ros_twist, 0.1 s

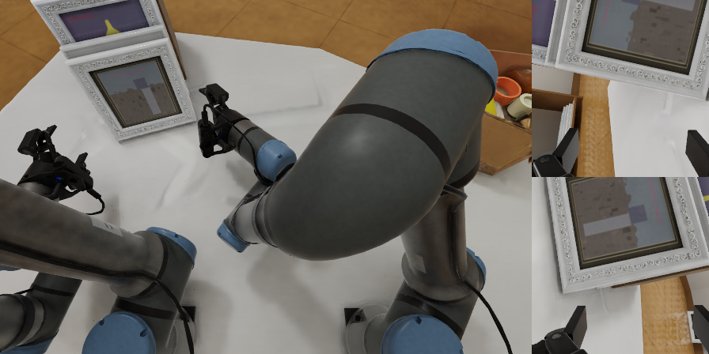R 544 174 176, 71 64 -30, 43 -6 90, 87. L 435 496 179, 94 13 -31, -26 -30 -92, 87. Camera 72 0 745, 43 2 -91, 1 -100 -1

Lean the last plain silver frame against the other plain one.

finished: true
